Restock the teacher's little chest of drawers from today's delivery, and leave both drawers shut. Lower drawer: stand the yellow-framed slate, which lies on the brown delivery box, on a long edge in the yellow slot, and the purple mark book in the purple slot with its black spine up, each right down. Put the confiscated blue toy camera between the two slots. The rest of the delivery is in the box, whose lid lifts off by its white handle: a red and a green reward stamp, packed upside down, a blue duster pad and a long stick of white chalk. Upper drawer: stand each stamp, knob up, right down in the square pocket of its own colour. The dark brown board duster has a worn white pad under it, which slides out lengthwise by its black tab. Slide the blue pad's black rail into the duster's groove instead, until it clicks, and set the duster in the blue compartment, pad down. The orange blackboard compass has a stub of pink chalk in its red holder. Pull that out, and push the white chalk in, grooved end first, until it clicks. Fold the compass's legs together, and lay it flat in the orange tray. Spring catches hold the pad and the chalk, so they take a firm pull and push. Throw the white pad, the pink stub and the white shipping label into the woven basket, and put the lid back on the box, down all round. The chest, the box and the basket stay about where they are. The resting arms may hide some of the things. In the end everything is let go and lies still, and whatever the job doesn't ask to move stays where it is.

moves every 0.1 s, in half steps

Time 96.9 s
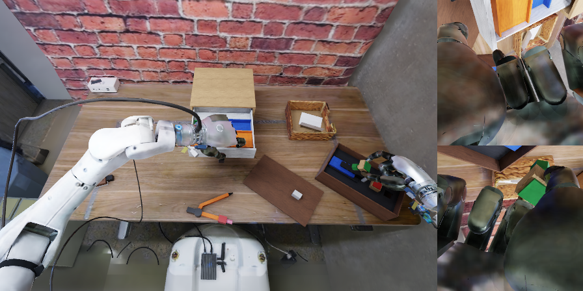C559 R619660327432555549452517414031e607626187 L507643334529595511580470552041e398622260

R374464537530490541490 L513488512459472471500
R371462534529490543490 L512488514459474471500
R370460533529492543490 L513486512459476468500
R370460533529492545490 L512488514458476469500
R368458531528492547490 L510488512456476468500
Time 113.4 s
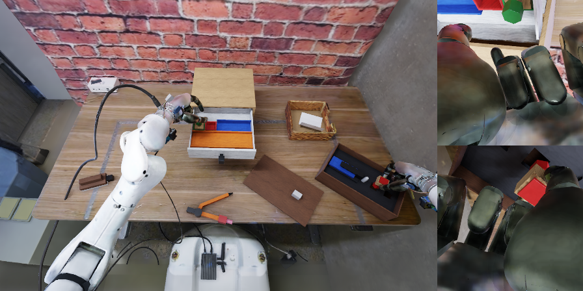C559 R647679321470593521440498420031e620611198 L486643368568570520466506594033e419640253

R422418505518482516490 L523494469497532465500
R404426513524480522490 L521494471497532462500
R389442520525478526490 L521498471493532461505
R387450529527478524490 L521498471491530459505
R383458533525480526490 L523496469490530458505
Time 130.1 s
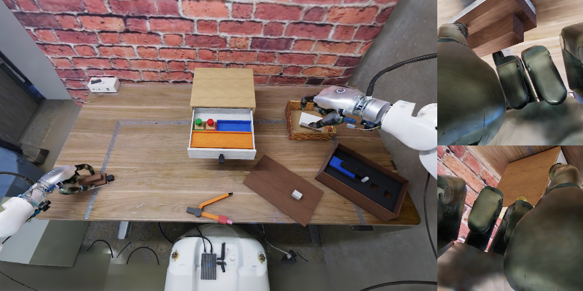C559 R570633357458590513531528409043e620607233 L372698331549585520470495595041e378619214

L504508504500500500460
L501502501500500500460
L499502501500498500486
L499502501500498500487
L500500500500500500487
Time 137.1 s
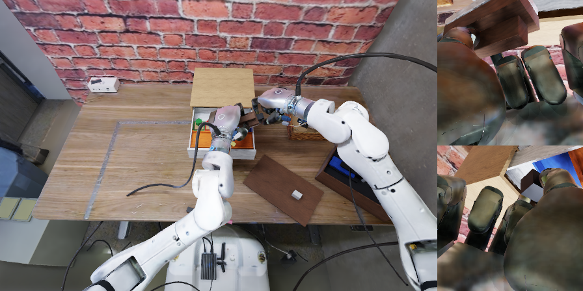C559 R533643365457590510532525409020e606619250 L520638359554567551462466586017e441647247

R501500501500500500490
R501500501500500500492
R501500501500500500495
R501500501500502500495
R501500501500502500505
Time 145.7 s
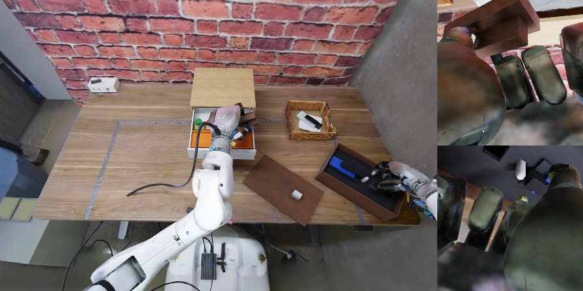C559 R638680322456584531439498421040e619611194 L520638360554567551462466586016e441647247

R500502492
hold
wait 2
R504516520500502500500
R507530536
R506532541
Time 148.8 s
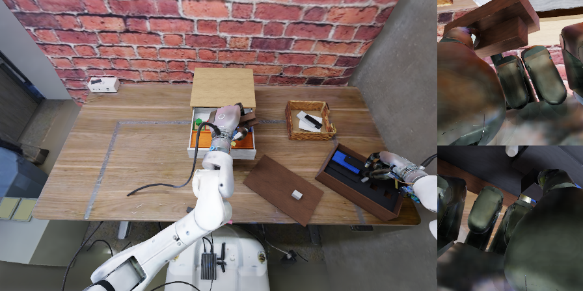C559 R634679334456585530441498419017e620611205 L520638360554567551462466586016e441647247

R412434555505464494490
R391444563508456494490
R391446563510456493490
R391446560510458493490
R391446560510460493490
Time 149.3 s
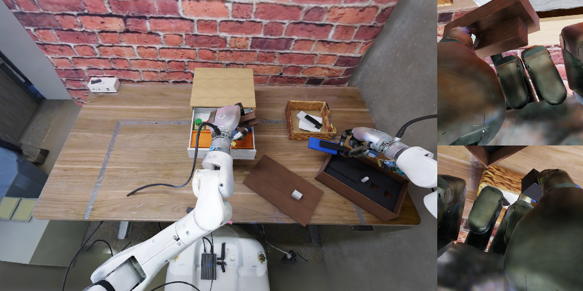C559 R608665349453586519474507404017e623606217 L520638360554567551462466586016e441647247

R389444559512458492490e490514561
R389442556514458491490e484524564
R386438556514460494490
R386434556515460492490
R386436556515460492490
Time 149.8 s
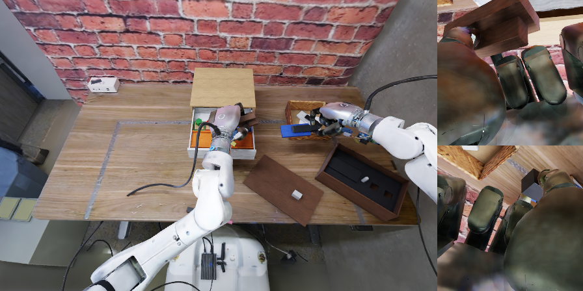C559 R580651362454588512511519402017e619608233 L520638360554567551462466586016e441647247

R385438555515460492490
R398450540513470495490
R411462527508478497490
R441482511504488498490
R462492503
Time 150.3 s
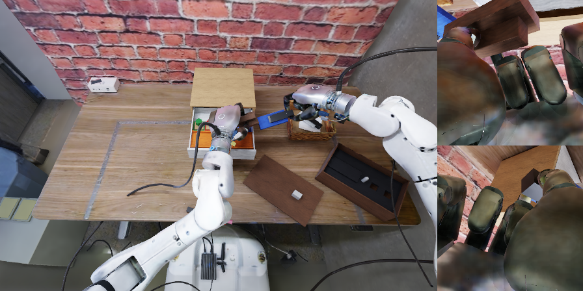C559 R560643369455589509531525408017e614610247 L520638360554567551462466586016e441647247

R484498499
R491500498
hold
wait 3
R486492503497500497490
R473484508496500496490
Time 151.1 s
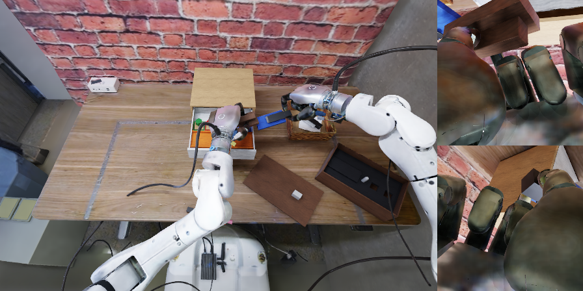C559 R558643369457590508531523408017e613610248 L520638360554567551462466586016e441647247

R466478510497498497490
R469478507497498497490
R476482500
R478480494
R480490492
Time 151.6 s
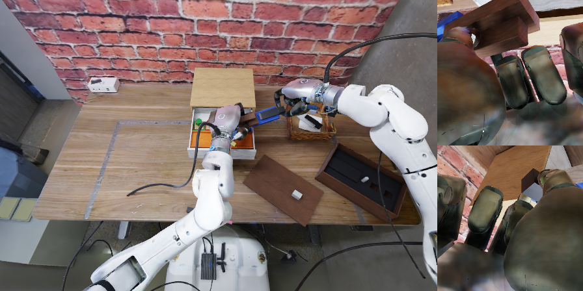C559 R552639369458591506532521407017e611610252 L520638360554567551462466586016e441647247

R478496494
R478500494
R480502495
R483502495
R483504495
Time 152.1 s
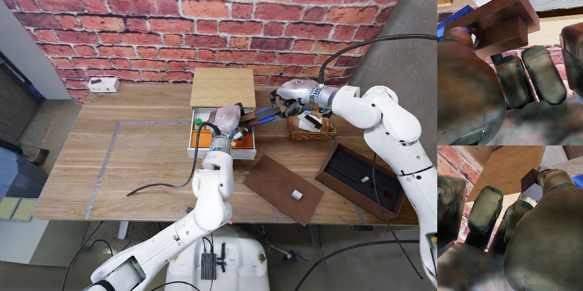C559 R548639368458591506532521407017e611611251 L520638360554567551462466586016e441647247

R483506495500498503490
R483506495
R489504498
R493502499
hold
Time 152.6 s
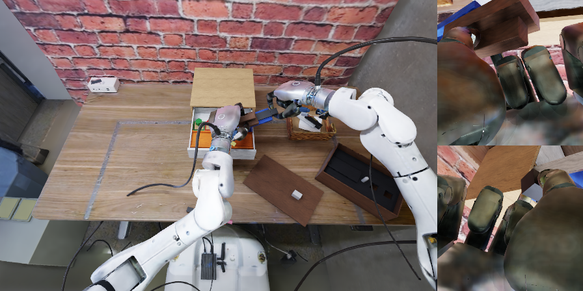C559 R546639368457590506532521408017e610612251 L520638360554567551462466586016e441647247

hold
R493504499499498507506
R489510498498498511500
R474510493499498507500
R468508490
R471504490
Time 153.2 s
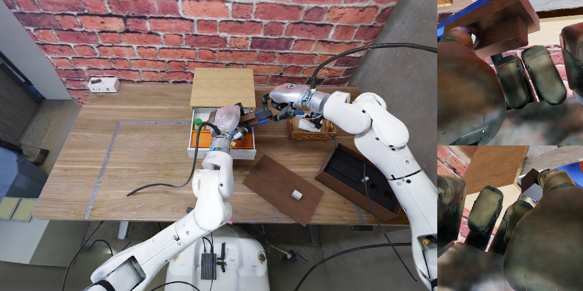C559 R540641366453588505532522408017e609614251 L520638360554567551461466586016e441647247

R476504491
R478504494
R477504493
R480504492
R487502496
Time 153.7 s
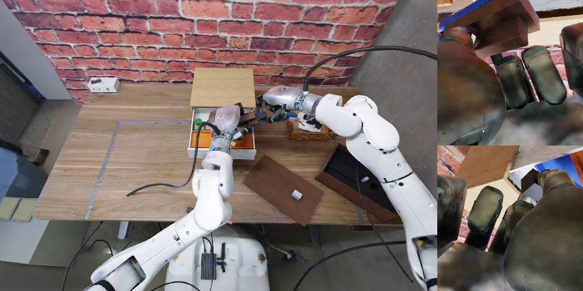C559 R536642365453588505532522408017e608616251 L520638360554567551461466586016e441647247

R486504495
R481504494
R483502495
R486502495
R490502496
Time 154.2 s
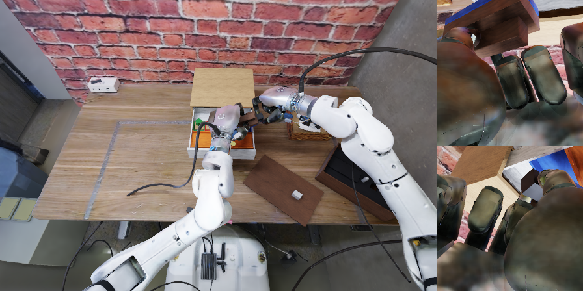C559 R533642365453588505532522408017e607617251 L520638360554567551461466586016e441647247

R491502495
R493502496
R493502496
R493502496
R493502496
R493502496
R493500496
R493500496
R493502496
R493502496
R493500496
R493500496
R494500497499498501508
R494500497
R497500497500498500514
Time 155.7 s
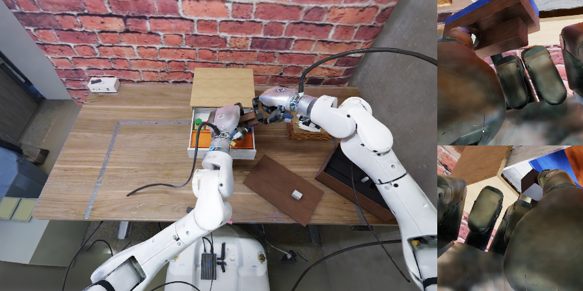C559 R533642365453588505532522408018e607617251 L520638360554567551461466586016e441647247

R497500497500498500511
R499500499500500500516
R503500500500500500514 Le508506485
R511488500500500500507 Le508506485
R521476500
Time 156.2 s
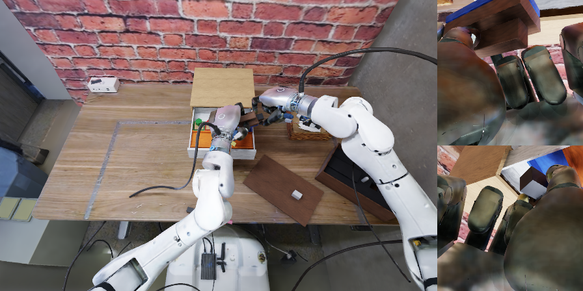C559 R534642364452588504532522408035e608616250 L520638359554567551462466586016e441647246

R541454502503500500500
R560438506506500500500 L494500500
R575446498521498503500 L489500506499506501490
R576462485536494506500 L485502513496512504490
R576484467538490505500 L469504528488520510490
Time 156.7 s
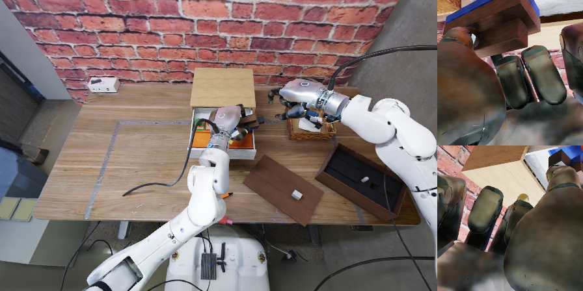C559 R545629361447583517536540416035e615612241 L521641359557571542470470591016e438646249

R576486461538490505500 L462500538482528514490
R583482460537492507496 L451490553475526521490
R585480458536490508500 L450486557470522527490
R590476452536490508500 L460490550480512522490
R594468448536492511500 L471500541488504516490
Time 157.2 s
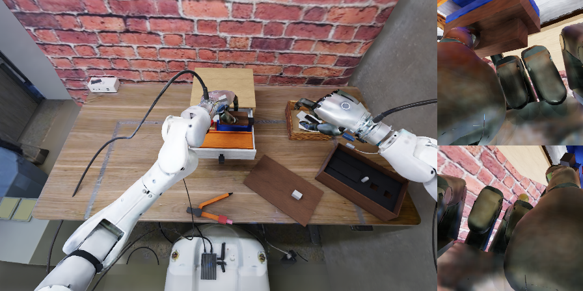C559 R562623349437568537540569440034e620611223 L513643368549586513493489599016e428634265

R597460442533492511500 L485518519492502509490
R598456438529492510500 L493518510
R585458448523494507500 L497510503
R573464459516496506500 L496506502
R551474474510498504500 L496502502
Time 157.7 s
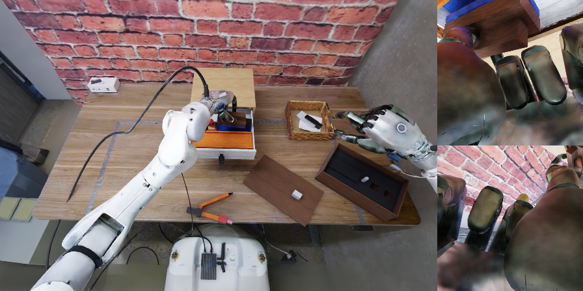C559 R579614335428554544538583460034e620613215 L512645369547588511494491599016e428632268

R535482486507500501500 L496502502
R520492493 L496502502
R513496501e507486495 L496502502
R509500502e506486497
R507502504
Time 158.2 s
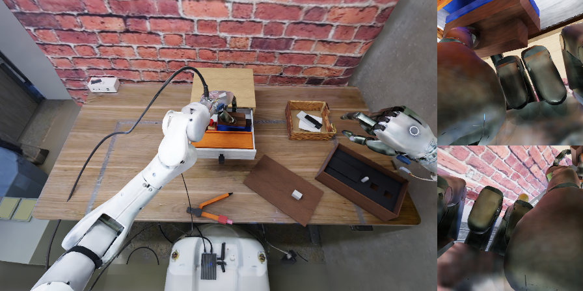C559 R582612333427552544538585462034e621612215 L512646369547588510494491599016e428632267

R507502504
R506500505
R504498504
R503498503
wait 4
L501512501500500497490
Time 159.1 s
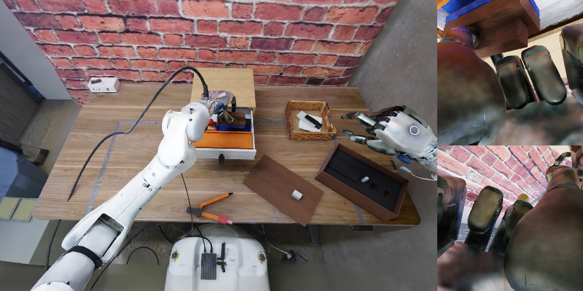C559 R582612333428553545538584462034e621611215 L512646370547588511494491599016e427632267

L501524501500500494490
L501532499
L500530497
L501518499
L501516499
